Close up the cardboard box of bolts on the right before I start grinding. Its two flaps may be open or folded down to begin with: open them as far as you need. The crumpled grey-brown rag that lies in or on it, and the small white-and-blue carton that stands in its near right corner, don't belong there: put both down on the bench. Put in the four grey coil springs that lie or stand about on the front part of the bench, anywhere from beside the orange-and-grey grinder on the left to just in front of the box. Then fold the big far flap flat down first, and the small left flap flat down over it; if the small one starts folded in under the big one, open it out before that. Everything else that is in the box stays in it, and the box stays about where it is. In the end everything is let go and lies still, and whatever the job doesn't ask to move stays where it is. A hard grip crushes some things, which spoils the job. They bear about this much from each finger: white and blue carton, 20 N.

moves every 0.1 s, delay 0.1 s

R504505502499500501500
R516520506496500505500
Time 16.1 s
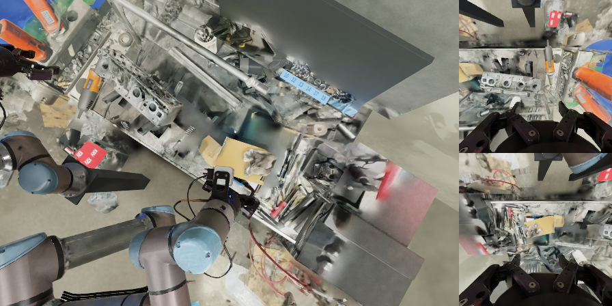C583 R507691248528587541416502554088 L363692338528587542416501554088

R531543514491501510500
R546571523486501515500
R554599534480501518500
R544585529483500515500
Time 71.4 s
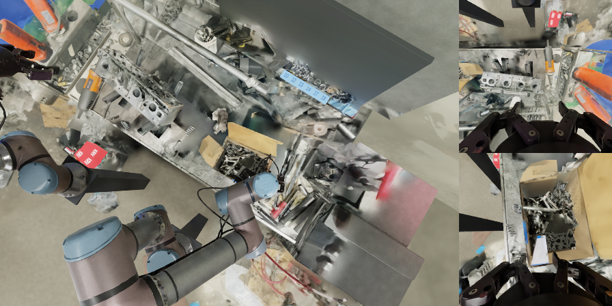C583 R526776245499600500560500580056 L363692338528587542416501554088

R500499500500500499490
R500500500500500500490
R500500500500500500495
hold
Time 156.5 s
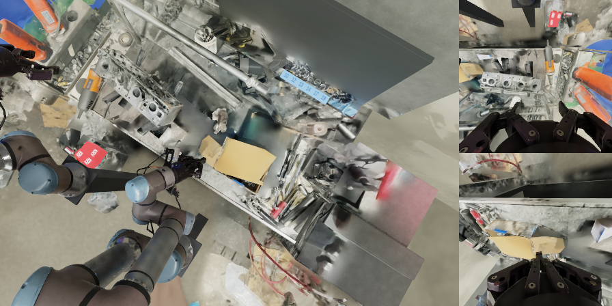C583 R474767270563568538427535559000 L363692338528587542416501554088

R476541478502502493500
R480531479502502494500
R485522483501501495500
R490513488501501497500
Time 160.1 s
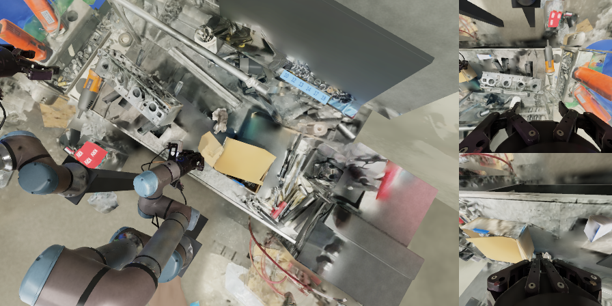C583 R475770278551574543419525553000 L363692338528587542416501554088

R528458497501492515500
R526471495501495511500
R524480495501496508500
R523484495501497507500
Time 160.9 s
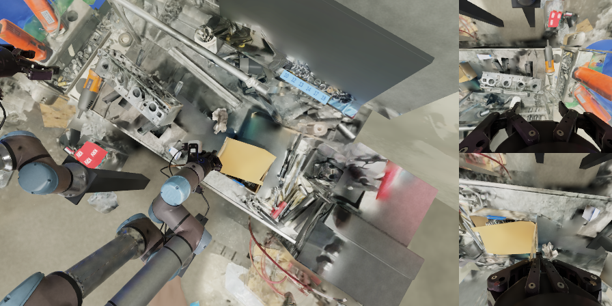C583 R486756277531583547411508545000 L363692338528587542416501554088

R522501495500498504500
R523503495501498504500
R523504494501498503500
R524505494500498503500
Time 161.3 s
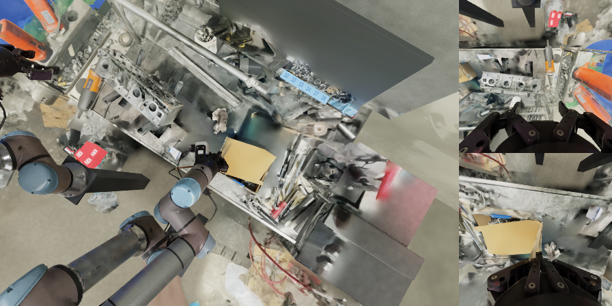C583 R491756276528584548410505544000 L363692338528587542416501554088

R524505494500498503500
R519504495
R518507495
R517509495
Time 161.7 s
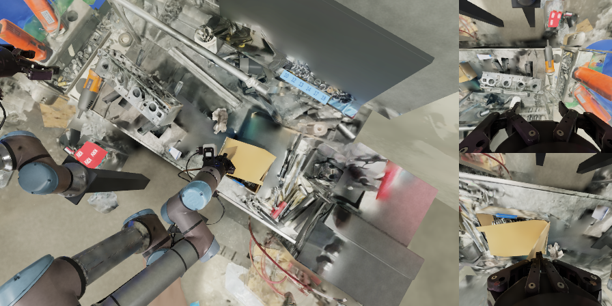C583 R496758274525584548409503542000 L363692338528587542416501554088

R518512494500499502500
R518513494
R517515493
R515514494
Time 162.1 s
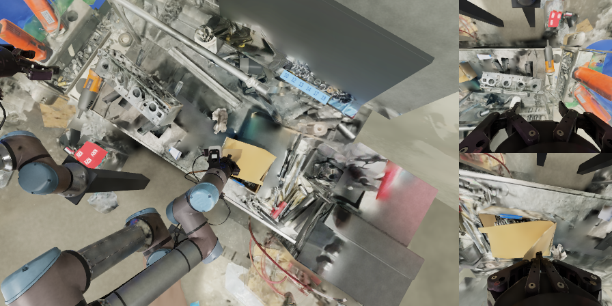C583 R500760273523585548409501542000 L363692338528587542416501554088

R514513494
R513512495
R511510495
R509510496
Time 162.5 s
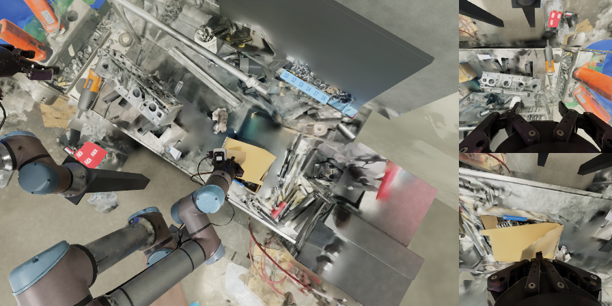C583 R504763271523585548409501541000 L363692338528587542416501554088

R507510497
R505510498
R504510498
R504509498
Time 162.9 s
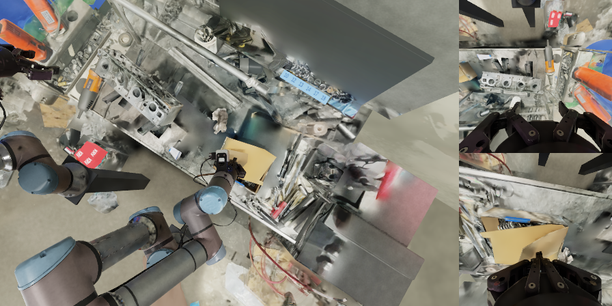C583 R505766271522585548409501541000 L363692338528587542416501554088

R503508498
R503508499
R503507499
R503506499
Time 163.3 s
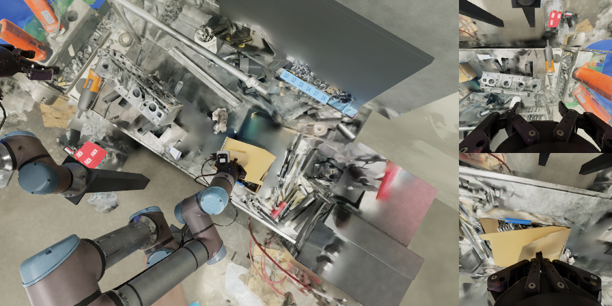C583 R506768270522585548409501541000 L363692338528587542416501554088

R503506499
R502505499
R502505499
R502505499
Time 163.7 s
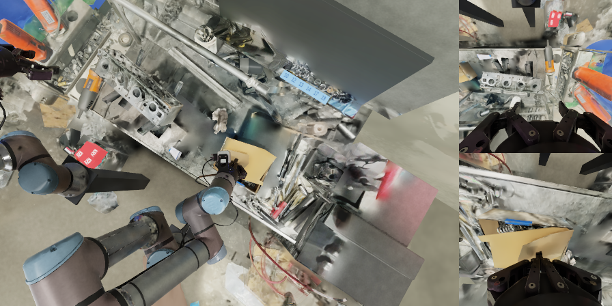C583 R506769270522585548409501541000 L363692338528587542416501554088

R502504499
R502504499
R502504499
R502504499
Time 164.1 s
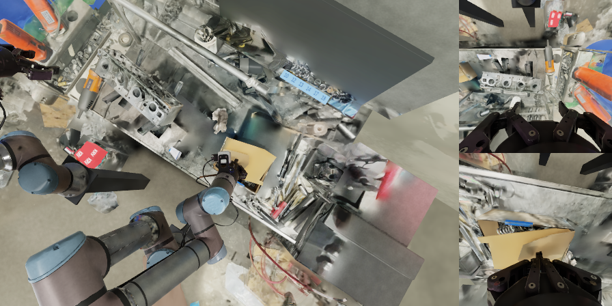C583 R507770270522585548409501541000 L363692338528587542416501554088

R502504499
R502504499
R502504499
R502504500
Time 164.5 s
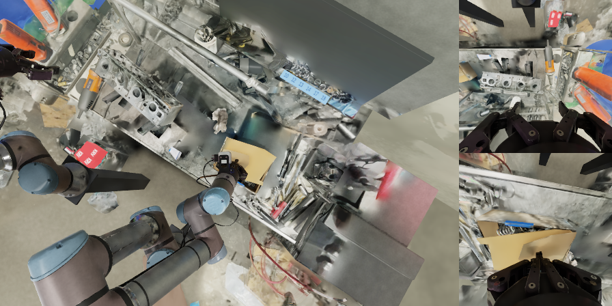C583 R507771270522585548409501541000 L363692338528587542416501554088

R501503500
R501502500
hold
hold
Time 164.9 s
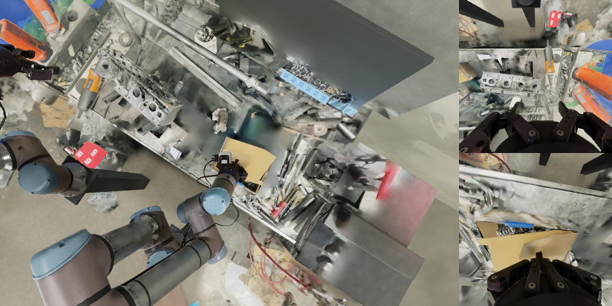C583 R507772269522585548409501541000 L363692338528587542416501554088

hold
R500477498500500501540
R499454495500500501540
R496434486500500501540
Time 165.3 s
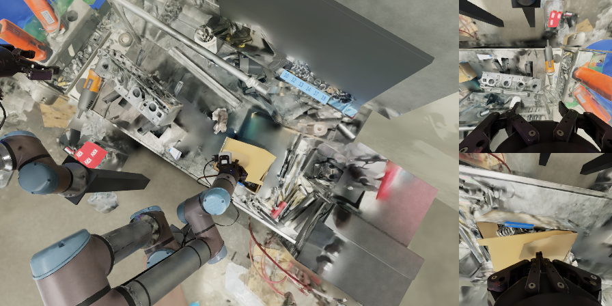C583 R507771269522585548409500541000 L363692338528587542416501554088

R493421477501500500540
R490415468501500500540
R491434473501500500540
R489434469500500500540
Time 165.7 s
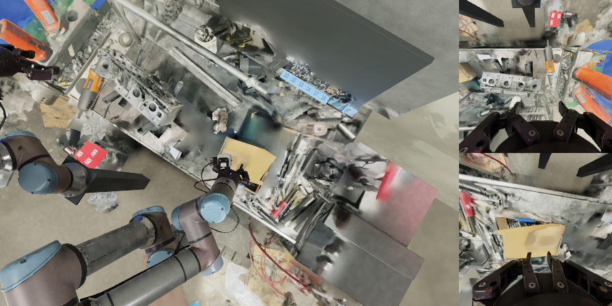C583 R506754265522585548409500541040 L363692338528587542416501554088

R488432467500500500540
R487426463500500499540
R489440470500500499531
R491458479500500499516
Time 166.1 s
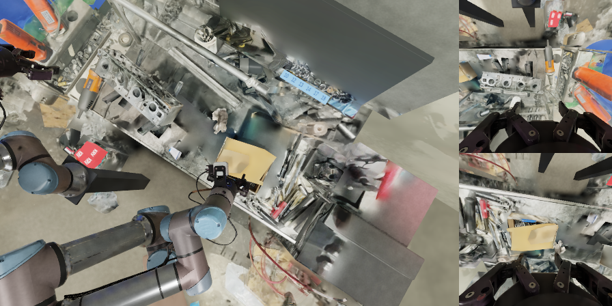C583 R504738257522585548409500541076 L363692338528587542416501554088

R494475488500500500508
R497487494500500500505
R499493498
R499496499
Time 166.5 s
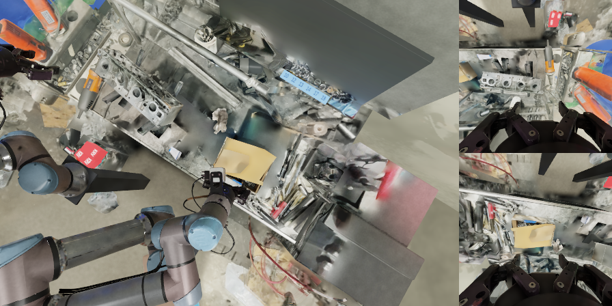C583 R502730253522585548409500541088 L363692338528587542416501554088

R500497500
hold
hold
hold
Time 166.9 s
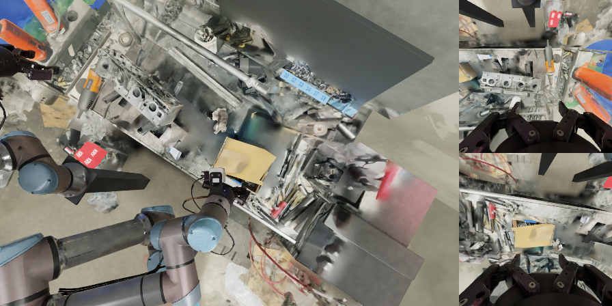C583 R502729253522585548409500541088 L363692338528587542416501554088

hold
hold
hold
hold
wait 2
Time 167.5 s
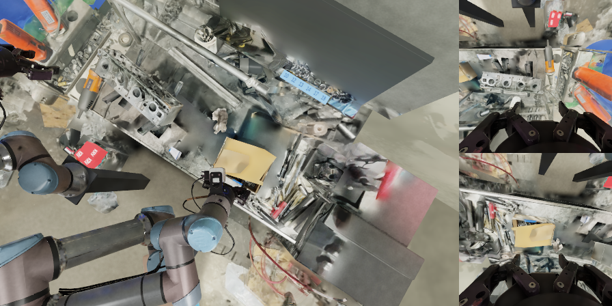C583 R502729253522585548409500541088 L363692338528587542416501554088

hold
hold
hold
hold
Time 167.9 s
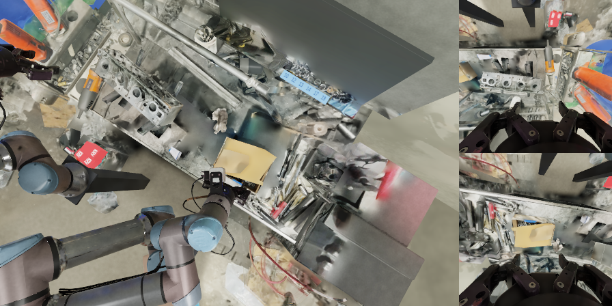C583 R502729253522585548409500541088 L363692338528587542416501554088

hold
hold
hold
hold
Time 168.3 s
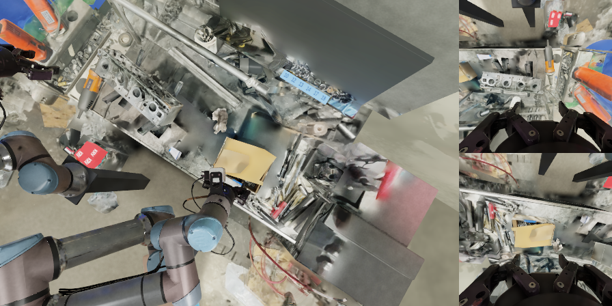C583 R502729253522585548409500541088 L363692338528587542416501554088

done
